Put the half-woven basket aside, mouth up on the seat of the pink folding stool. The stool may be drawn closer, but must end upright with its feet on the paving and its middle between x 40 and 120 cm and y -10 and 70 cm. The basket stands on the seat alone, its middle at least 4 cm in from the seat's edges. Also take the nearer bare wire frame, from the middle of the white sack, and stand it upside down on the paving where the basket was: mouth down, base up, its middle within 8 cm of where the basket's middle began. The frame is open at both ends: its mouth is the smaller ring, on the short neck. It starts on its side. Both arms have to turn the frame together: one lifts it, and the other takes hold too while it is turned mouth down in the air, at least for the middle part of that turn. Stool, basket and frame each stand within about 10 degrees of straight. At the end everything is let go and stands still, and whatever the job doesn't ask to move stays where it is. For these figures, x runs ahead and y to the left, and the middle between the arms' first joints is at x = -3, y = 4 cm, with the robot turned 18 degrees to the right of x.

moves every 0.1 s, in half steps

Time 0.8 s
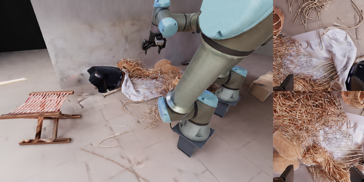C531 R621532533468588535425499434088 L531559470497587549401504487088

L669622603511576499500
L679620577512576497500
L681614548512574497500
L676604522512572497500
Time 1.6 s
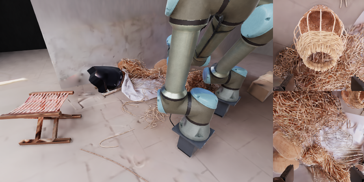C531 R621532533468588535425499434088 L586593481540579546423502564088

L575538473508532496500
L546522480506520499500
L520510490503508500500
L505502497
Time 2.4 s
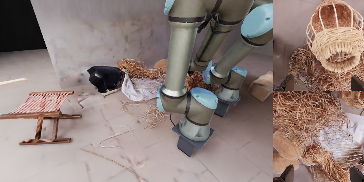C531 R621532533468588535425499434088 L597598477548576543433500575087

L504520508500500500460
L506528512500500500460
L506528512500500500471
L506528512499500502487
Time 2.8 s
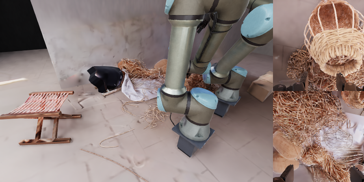C531 R621532533468588535425499434088 L597602479548576543433500575047

L506528512499500502495
L507526513
L507524513
L509526512
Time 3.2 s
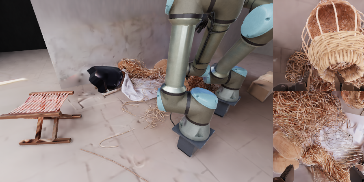C531 R621532533468588535425499434088 L599608481548577543433500575042

L510526510
L510528510
L509528507
L507526508
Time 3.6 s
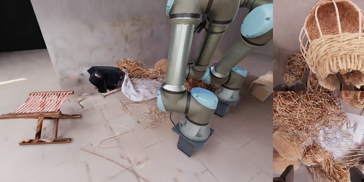C531 R621532533468588535425499434088 L600612483548577543433500575042

L508520506
L505512504500500500460
L503504502500500500460
L500500503500500500460
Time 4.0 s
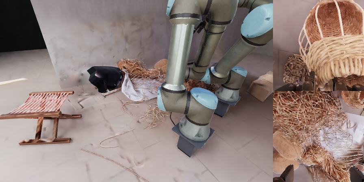C531 R621532533468588535425499434088 L601614483548577543433500575025

L499500502500500500475
L499500502500500500487
L499500502500500500487
L502500501500500500487
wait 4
L500488500
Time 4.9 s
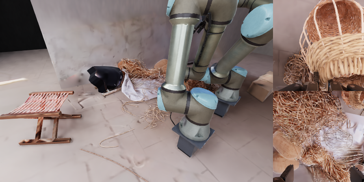C531 R621532533468588535425499434088 L601614483548577542433500575013

L500476500
L500466500
L500464500
L500464500
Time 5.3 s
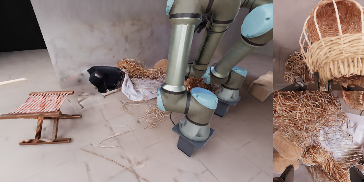C531 R621532533468588535425499434088 L601609483548577542433500575013

L500464500
L500466500
L500466500
L500478500
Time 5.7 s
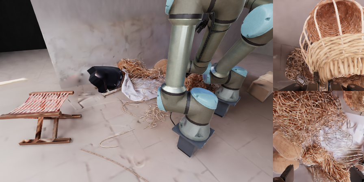C531 R621532533468588535425499434088 L601604483548577542433500575013

L500488500
hold
hold
L491494505501498498490
L460486519501490498490
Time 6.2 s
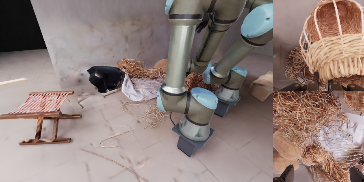C531 R621532533468588535425499434088 L600602484548577543433500574013

L413472539500478500490
L364458553500464500490
L319442556500454500490
L279430545500446500490
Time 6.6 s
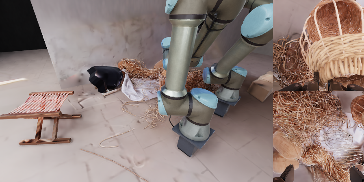C531 R621532533468588535425499434088 L574595493537577553418500557013

L244418524500440500490
L223410496500436500490
L212404461500434500490
L217398427500436500490
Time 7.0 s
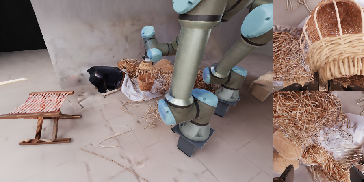C531 R621532533468588535425499434088 L524579491513577562402500520013

L234398397500438500490
L263404377500442500490
L301414368500448500490
L340426374502456501490
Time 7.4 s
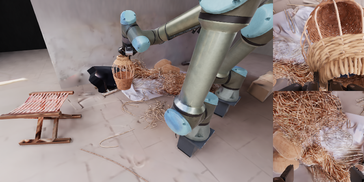C531 R621532533468588535425499434088 L483562469490577563401500485013

L387442395502466501490
L432462431500480500490
L471482469500492500490
L493494492
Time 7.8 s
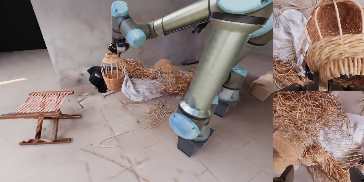C531 R621532533468588535425499434088 L470556458482577561404500473013

hold
hold
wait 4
L489496501500496500490
L458490502498488499490
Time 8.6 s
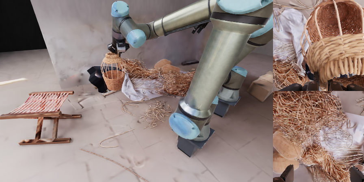C531 R621532533468588535425499434088 L471556458482577562404500473013

L409478502497476498490
L362470498497464498490
L322464490497454498490
L292464476496446499490
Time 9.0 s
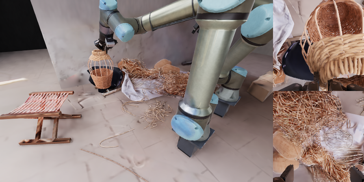C531 R621532533468588535425499434088 L449551458472578556411500454013

L269464460496440499490
L257470440497436500490
L255476424498434499490
L264486405500434500490
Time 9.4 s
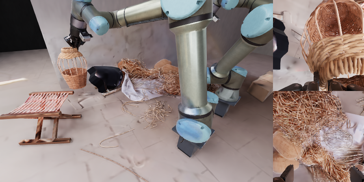C531 R621532533468588535425499434088 L401544447451579537439500421013

L280492395502438501490
L302500387502442504490
L329504388502448504490
L364508398500454503490
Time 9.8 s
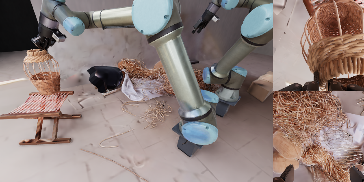C531 R621532533468588535425499434088 L367543427439577518471500404013

L400510416502466501490
L441508446502478501490
L473506473500490500490
L493502492
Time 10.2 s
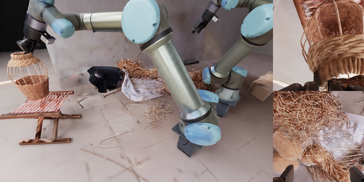C531 R621532533468588535425499434088 L356544418437577511483500401013

hold
hold
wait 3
L498514499
L498524499
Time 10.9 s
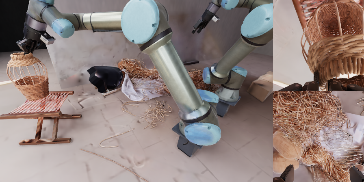C531 R621532533468588535425499434088 L356545418437577510483500401013

L500532500
L500534500
L500534500
L500534500
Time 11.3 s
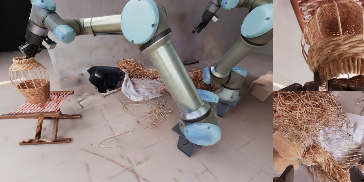C531 R621532533468588535425499434088 L356551418437577510483500401013

L500528500
L500524500
L500516500
L500514500
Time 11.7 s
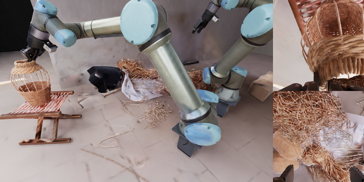C531 R621532533468588535425499434088 L356554418437577510483500401013

L500508500500500500530
L500506500500500500530
L501504498500500500530
L501504498500500500520
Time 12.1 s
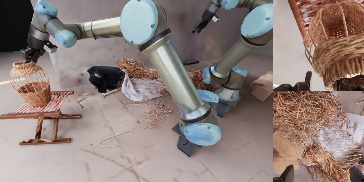C531 R621532533468588535425499434088 L356555418437577511483500401035

L501502498500500500507
hold
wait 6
L504490501
L508478499
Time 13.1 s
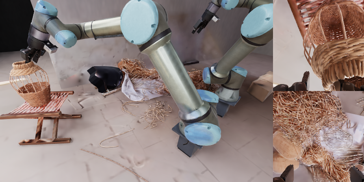C531 R621532533468588535425499434088 L356554418437577510483500401042

L511470499
L511468499
L512466501
L512466501
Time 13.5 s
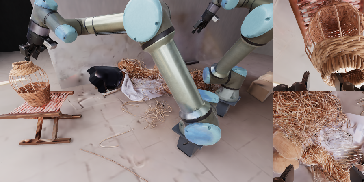C531 R621532533468588535425499434088 L359549417437577510483500401042

L512466501
L510466500
L507476501
L502488501
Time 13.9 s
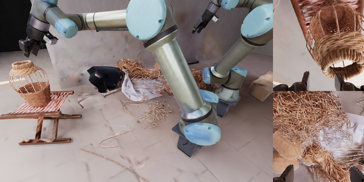C531 R621532533468588535425499434088 L360545417437577510483500401042

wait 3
L504498508502502501500
L516500525505506504500
L534502550508510506500
L554502573511516509500
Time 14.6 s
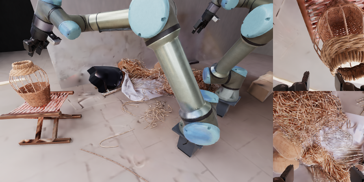C531 R621532533468588535425499434088 L363545421436575514481502402042

L576502591514520511500
L599502601517524514500
L622504607519528515500
L642504607520532516500
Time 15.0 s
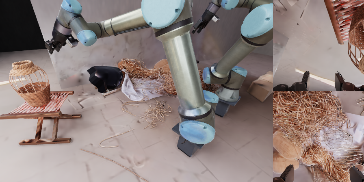C531 R621532533468588535425499434088 L382545441433566533464510407042

L660506598522534517500
L674506586524534519500
L684508571522534517500
L687508556520532516500
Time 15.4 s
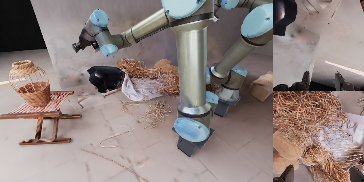C531 R621532533468588535425499434088 L414546456436553556444518419042

L684508538519532515500
L674508522520530513500
L657508511519526512500
L632508504515522510500
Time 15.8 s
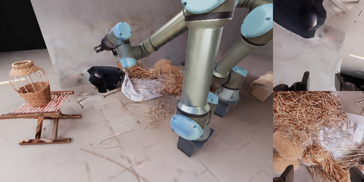C531 R621532533468588535425499434088 L441547460443541571430521432042

L601506498509516507500
L561504497505510504500
L528502500
L507502501
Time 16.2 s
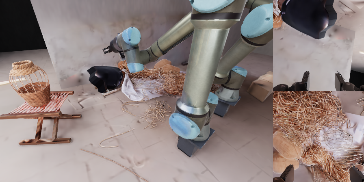C531 R621532533468588535425499434088 L455548459447536577425521438042

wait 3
R499500502
R498504506497504500500
R497508513495508503500
R495514522492512504500
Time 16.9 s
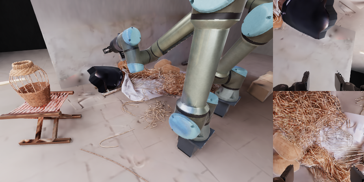C531 R620533534468588534423497436088 L455548459447536577425521438042

R495518529488516506500
R491524537485520506500
R489528543484524508500
R484534546482526506500
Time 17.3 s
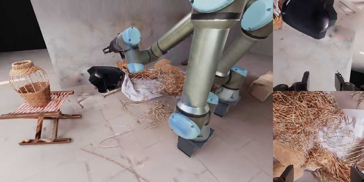C531 R619537541469590530416488448088 L455548459447536577425521438042

R480540551479530507500
R478546554478534505500
R474554559478536505500
R470562558478538505500
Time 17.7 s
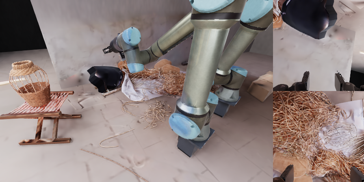C531 R614546551471593524407479469088 L455548459447536577425521438042

R464570558476540504500
R461576556476542504500
R458582556476544501500
R453590552476546501500
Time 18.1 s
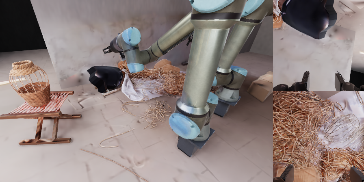C531 R607561561474595517403474498088 L455548459447536577425521438042

R450594550477546500500
R447600545477546500500
R446604539480546497500
R444610532480546497500
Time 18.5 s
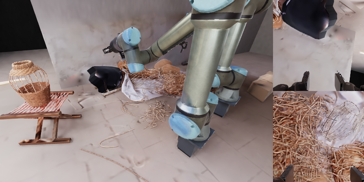C531 R598579569479597510407477530088 L455548459447536577425521438042

R445612528481546495500
R444612522482544494500
R446610516483544492500
R449610510486542492500
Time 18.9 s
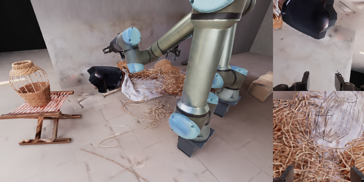C531 R588599572485599504419486557088 L455548459447536577425521438042

R452608506488540493500
R454604500489536491500
R457598497491534493500
R462592493492532491500
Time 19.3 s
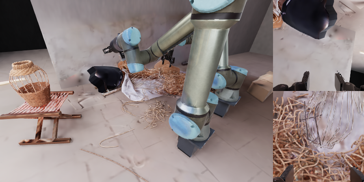C531 R580618572491600500434494575088 L455548459447536577425521438042

R466584491493530492500
R472574491495526493500
R476562491497520495500
R482550494498516496500
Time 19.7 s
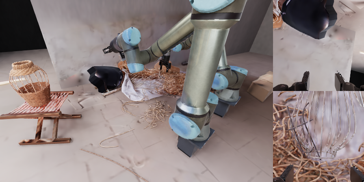C531 R575631571495600498446499584088 L455548459447536577425521438042

R487536494498512496500
R492522497500508497500
R497510498
hold
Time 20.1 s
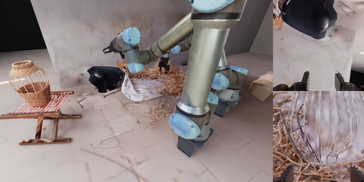C531 R573634570496600498450500587088 L455548459447536577425521438042

hold
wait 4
R499512502
R498522503
R498530503
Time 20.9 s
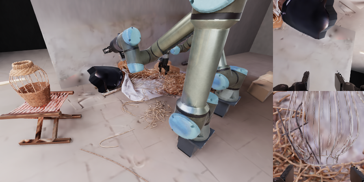C531 R573637570496600498450500587088 L455548459447536577425521438042

R498528503
R499528502
R499528502
R500530500
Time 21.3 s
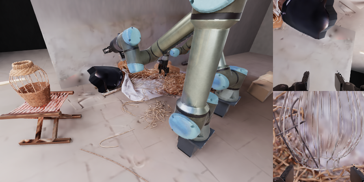C531 R573641571496600498450500587088 L455548459447536577425521438042

R500530500
R498530499
R498528499
R498530499
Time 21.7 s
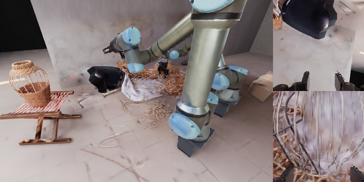C531 R573647570496600498450500587088 L455548459447536577425521438042

R500530500
R500530500
R498528499
R498530499
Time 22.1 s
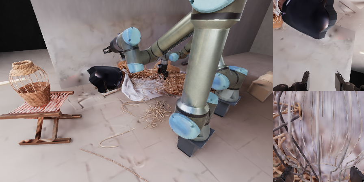C531 R573652570496600498450500587088 L455548459447536577425521438042

R498530499
R500524500
R500516500
R500506500500498500460
